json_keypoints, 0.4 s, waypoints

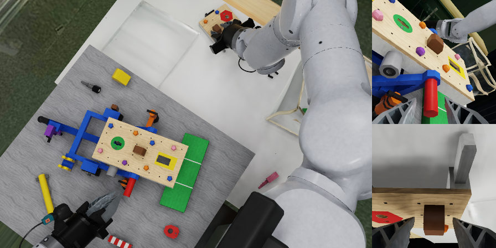R 370 -501 38, 67 -23 -71, 32 95 0, 34. L 289 52 250, -12 -93 -35, -68 -18 71, 26. Camera 124 22 1240, 13 -19 -97, -83 -56 0
{"right": {"points": [289.3, -474.1, 123.1, 361.3, -526.7, 38.4, 378.2, -475.9, 38.2]}, "left": {"points": [303.1, 163.4, 292.0, 273.0, 47.9, 265.9, 304.0, 56.2, 233.5]}}

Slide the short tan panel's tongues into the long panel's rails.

{"right": {"points": [289.4, -473.9, 121.8, 366.6, -510.6, 37.0, 373.0, -491.6, 36.9]}, "left": {"points": [303.0, 163.5, 291.9, 272.7, 48.0, 266.0, 304.1, 56.3, 233.2]}}
